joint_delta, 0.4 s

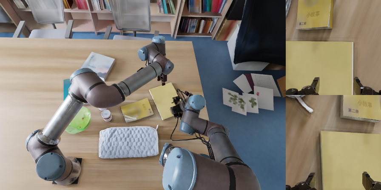R joints 70 -106 152 -150 -76 51, 368 -290 71, 32 12 -94, 88 33 34, 88. L joints 43 -33 40 -88 -112 24, 572 -204 88, -38 -15 -91, 85 34 -41, 66. Camera -88 -49 1037, 50 -2 -86, 0 -100 2

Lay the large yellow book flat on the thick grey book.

L500528471513488519499
